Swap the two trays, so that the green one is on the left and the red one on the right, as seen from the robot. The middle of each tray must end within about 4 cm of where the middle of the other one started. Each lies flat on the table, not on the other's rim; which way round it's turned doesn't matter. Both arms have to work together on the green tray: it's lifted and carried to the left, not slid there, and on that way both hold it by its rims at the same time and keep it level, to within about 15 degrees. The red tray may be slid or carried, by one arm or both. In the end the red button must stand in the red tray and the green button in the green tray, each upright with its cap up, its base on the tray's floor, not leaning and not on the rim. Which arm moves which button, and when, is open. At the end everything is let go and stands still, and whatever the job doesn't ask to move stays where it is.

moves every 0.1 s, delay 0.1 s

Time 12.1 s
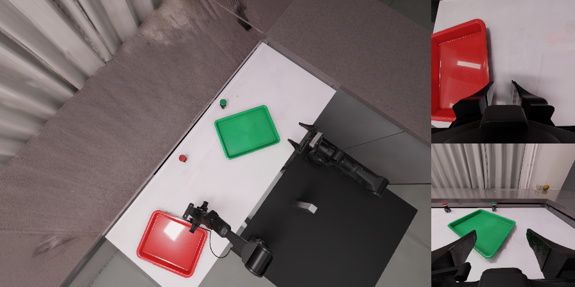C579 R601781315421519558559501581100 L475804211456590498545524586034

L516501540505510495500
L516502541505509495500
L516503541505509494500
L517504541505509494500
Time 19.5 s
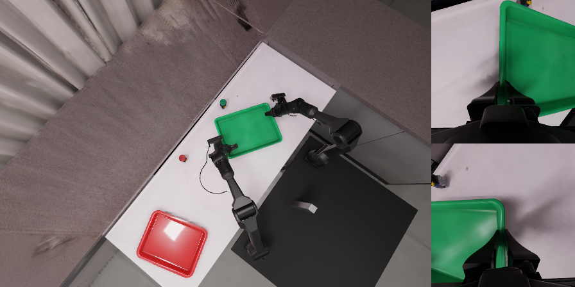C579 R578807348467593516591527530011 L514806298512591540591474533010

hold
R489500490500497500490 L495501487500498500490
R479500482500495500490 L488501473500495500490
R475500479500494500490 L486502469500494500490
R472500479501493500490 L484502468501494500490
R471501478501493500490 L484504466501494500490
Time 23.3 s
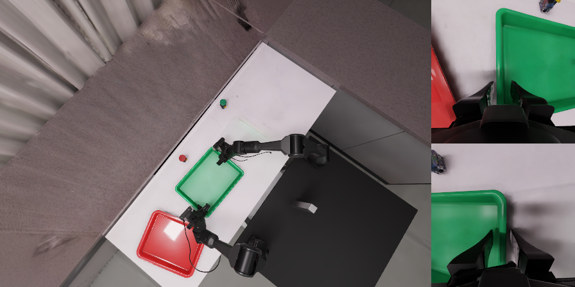C579 R510819288465594497562526574035 L478815216485590540564478573035

R499495507 L506510498500499495500
R498495506 L504506498500499496500
R502482505 L505492493
R507471503 L506480488
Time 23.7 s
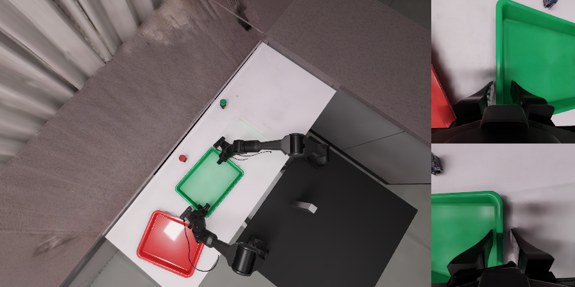C579 R511819289466594497563525574035 L479817216489591540563475574035

R511464506501500502500 L503470481
R515464511502499501500 L499464477500499502500
R512474524504499500507 L491473470500497503500
R509484535506498500507 L484483465500495503500
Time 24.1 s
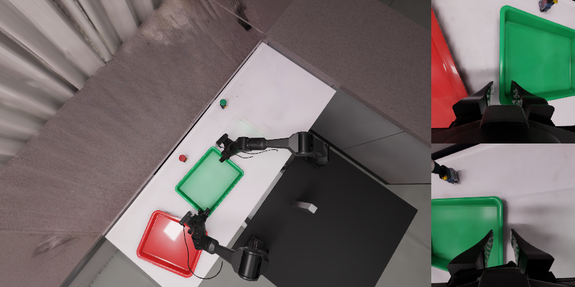C579 R513807292462593498562527574036 L480810210490591541561474574035

R507491542508498500500 L480490463500495503500
R505493544508498500507 L478492463501496504500
R504493544508497500507 L478495463501496504500
R503493543508497501500 L478498463501496503500
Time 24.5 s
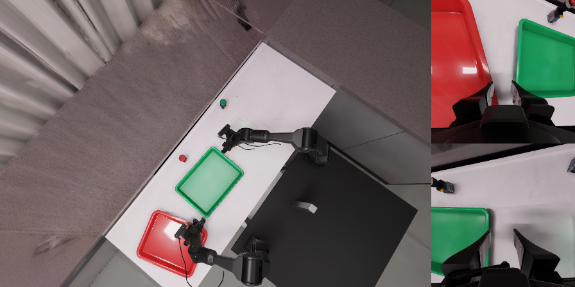C579 R515804305462592504560522577046 L474806197484590541557475578035

R501491544508497502506 L478499464501495502500
R499489544508497502506 L478499464501494502500
R498487544509497503500 L478498465502494503500
R498488545509497503506 L478497465502494503500
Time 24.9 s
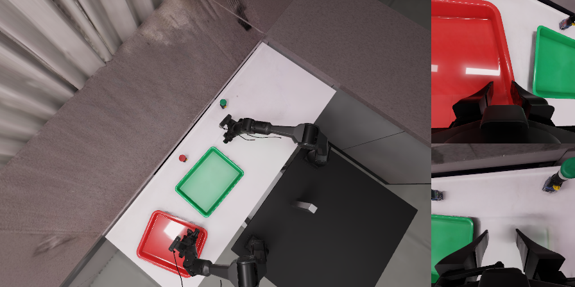C579 R517801319460591510558516580053 L466806184479589540552476582035

R499491545508497502506 L477497465502495503500
R498491545508497502500 L477497465502495503500
R498492545508497502505 L478496465502495503500
R499495544508498501500 L478495466502494503500
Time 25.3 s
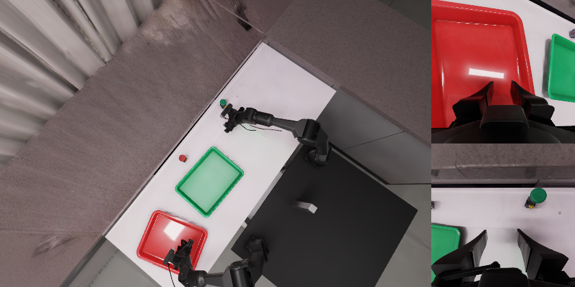C579 R517797334457589516555511583059 L459806172474588539548476585035

R499495544508498501506 L478494466502494503500
R499494544508497502500 L477494466502494503500
R497497543508497502505 L477494465502494504500
R495499541507498502500 L478493466502495504500
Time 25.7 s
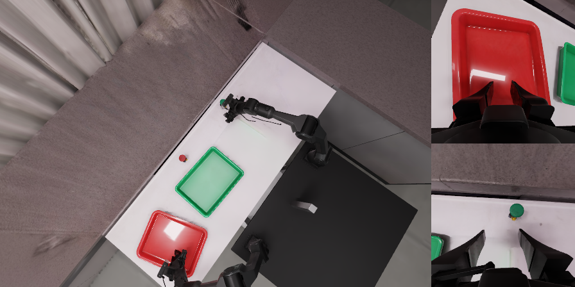C579 R518795350456587523552503585068 L451807158468587538541476588035

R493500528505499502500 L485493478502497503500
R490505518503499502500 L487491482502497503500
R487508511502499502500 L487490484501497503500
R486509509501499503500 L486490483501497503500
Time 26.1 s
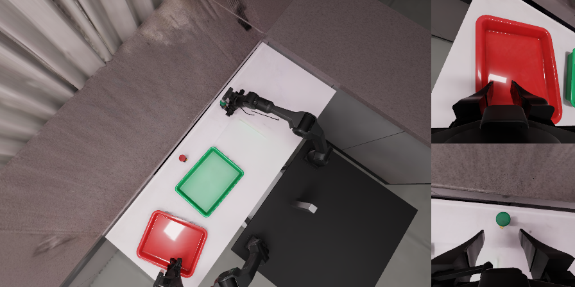C579 R517797357456586526551500586069 L447807150466586538539476589035

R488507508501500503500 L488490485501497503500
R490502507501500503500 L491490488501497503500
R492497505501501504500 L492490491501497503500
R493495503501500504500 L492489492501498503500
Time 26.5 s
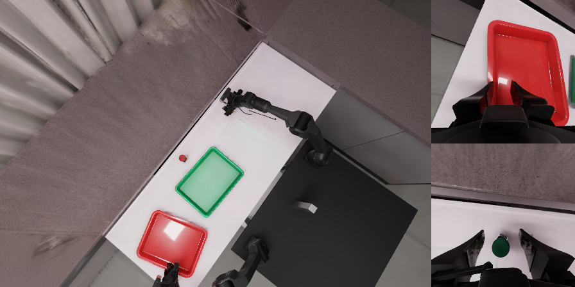C579 R516801359456586526550500587069 L444807145464585537537476590035

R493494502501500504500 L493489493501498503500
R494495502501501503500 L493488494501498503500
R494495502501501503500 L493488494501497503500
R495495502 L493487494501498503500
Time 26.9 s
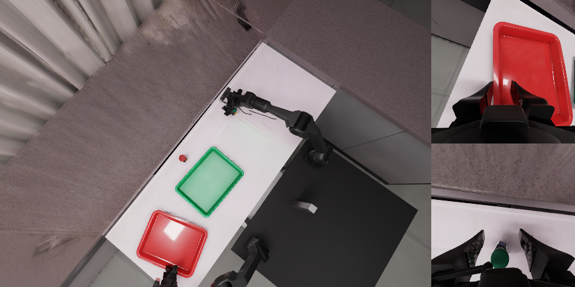C579 R515801359456586526550500587069 L442808142463585537536476590035

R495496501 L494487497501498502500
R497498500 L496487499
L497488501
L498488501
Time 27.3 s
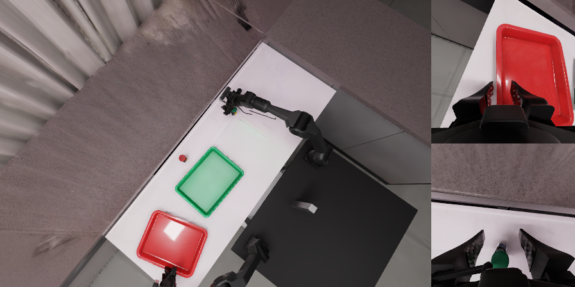C579 R514799360454585527550500586069 L441808141462585537535476590035

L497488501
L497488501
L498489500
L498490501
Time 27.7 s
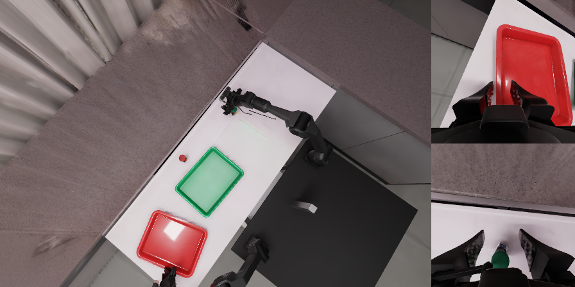C579 R514800360454585527551500586069 L441807141462585537535475591035

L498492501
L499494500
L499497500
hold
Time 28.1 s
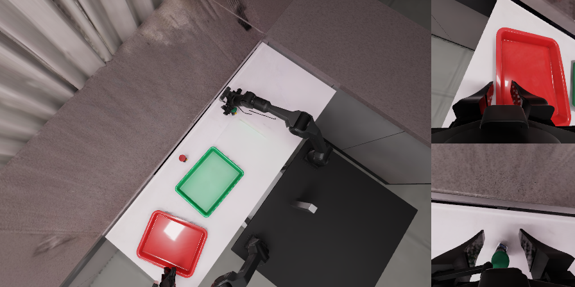C579 R514800360454585527551500586069 L441805141461584537535476591035

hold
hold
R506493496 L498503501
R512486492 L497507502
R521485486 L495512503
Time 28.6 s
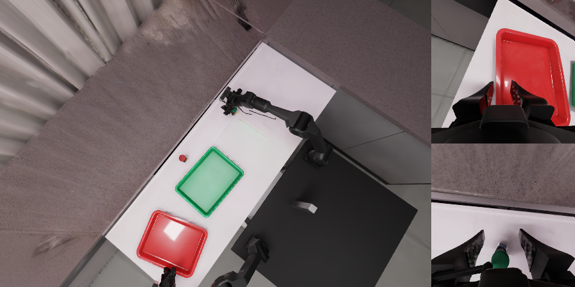C579 R515799360454585527551500586069 L441805141461584537535476591035

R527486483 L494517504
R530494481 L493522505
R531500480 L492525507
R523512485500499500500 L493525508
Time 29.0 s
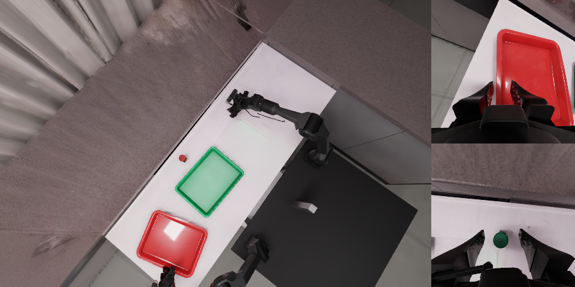C579 R523796354454585527551501586069 L439807141460584537534476591035

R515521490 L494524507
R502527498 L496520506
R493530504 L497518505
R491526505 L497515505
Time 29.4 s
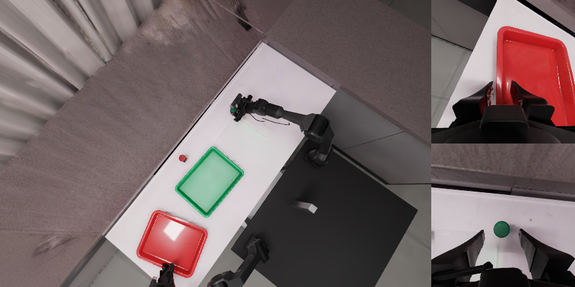C579 R527800351453584527551501586069 L437812143460584537534476591035

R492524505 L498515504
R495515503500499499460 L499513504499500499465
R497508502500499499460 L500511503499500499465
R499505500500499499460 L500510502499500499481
